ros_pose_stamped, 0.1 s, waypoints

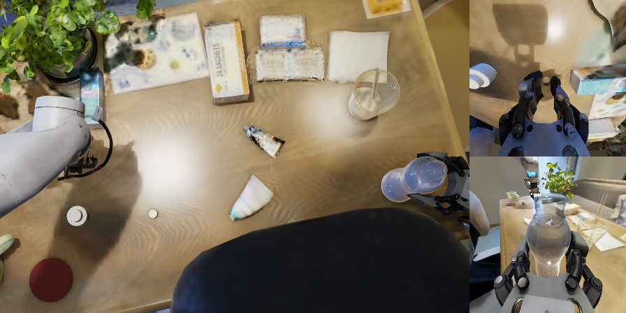R 225 -332 143, 50 87 0, 87 -50 0, 72. L 428 286 36, 6 13 -99, 97 -26 2, 15. Camera 187 20 1059, 16 -4 -99, -22 -97 0
right_pose: {position: {x: 0.2250, y: -0.3324, z: 0.1428}, orientation: {x: -0.612, y: -0.355, z: -0.611, w: 0.355}}
right_gripper: {position: 0.0723}
left_pose: {position: {x: 0.4277, y: 0.2859, z: 0.0362}, orientation: {x: -0.791, y: -0.608, z: -0.063, w: 0.033}}
left_gripper: {position: 0.0145}

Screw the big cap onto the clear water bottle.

right_pose: {position: {x: 0.2250, y: -0.3318, z: 0.1430}, orientation: {x: -0.613, y: -0.353, z: -0.611, w: 0.354}}
right_gripper: {position: 0.0653}
left_pose: {position: {x: 0.4245, y: 0.2838, z: 0.0371}, orientation: {x: -0.792, y: -0.599, z: -0.100, w: 0.061}}
left_gripper: {position: 0.0000}
